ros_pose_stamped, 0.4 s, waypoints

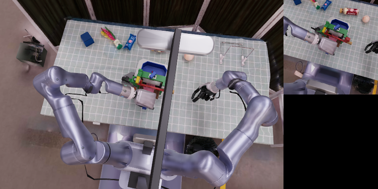R 340 -226 126, -45 82 -34, 55 -4 -83, 40, tips -30 92 116, -48 123 138, -41 79 80, -55 82 68, -71 77 58. L 254 32 166, -25 5 -97, -13 -99 -2, 21, tips 9 101 118, 30 115 147, 33 77 94, 46 80 80, 63 78 73. Camera 20 15 1177, 28 4 -96, 14 -99 0
right_pose: {position: {x: 0.3405, y: -0.2265, z: 0.1258}, orientation: {x: -0.722, y: -0.388, z: 0.006, w: 0.573}}
right_gripper: {position: 0.0395}
right_thumb: {thumb_x: -0.0301, thumb_y: 0.0918, thumb_z: 0.1161}
right_index: {index_x: -0.0477, index_y: 0.1231, index_z: 0.1383}
right_middle: {middle_x: -0.0415, middle_y: 0.0786, middle_z: 0.0802}
right_ring: {ring_x: -0.0551, ring_y: 0.0821, ring_z: 0.0680}
right_little: {little_x: -0.0706, little_y: 0.0768, little_z: 0.0579}
left_pose: {position: {x: 0.2538, y: 0.0322, z: 0.1661}, orientation: {x: -0.989, y: 0.061, z: 0.130, w: 0.019}}
left_gripper: {position: 0.0207}
left_thumb: {thumb_x: 0.0087, thumb_y: 0.1014, thumb_z: 0.1184}
left_index: {index_x: 0.0298, index_y: 0.1155, index_z: 0.1467}
left_middle: {middle_x: 0.0326, middle_y: 0.0774, middle_z: 0.0942}
left_ring: {ring_x: 0.0456, ring_y: 0.0803, ring_z: 0.0800}
left_little: {little_x: 0.0626, little_y: 0.0778, little_z: 0.0728}

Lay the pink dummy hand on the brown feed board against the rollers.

right_pose: {position: {x: 0.3406, y: -0.2264, z: 0.1259}, orientation: {x: -0.722, y: -0.389, z: 0.005, w: 0.573}}
right_gripper: {position: 0.0462}
right_thumb: {thumb_x: -0.0298, thumb_y: 0.0922, thumb_z: 0.1153}
right_index: {index_x: -0.0476, index_y: 0.1223, index_z: 0.1381}
right_middle: {middle_x: -0.0414, middle_y: 0.0786, middle_z: 0.0801}
left_pose: {position: {x: 0.2612, y: 0.0317, z: 0.1659}, orientation: {x: -0.990, y: 0.059, z: 0.129, w: 0.018}}
left_gripper: {position: 0.0000}
left_thumb: {thumb_x: 0.0088, thumb_y: 0.1013, thumb_z: 0.1186}
left_index: {index_x: 0.0297, index_y: 0.1147, index_z: 0.1464}
left_little: {little_x: 0.0625, little_y: 0.0778, little_z: 0.0727}
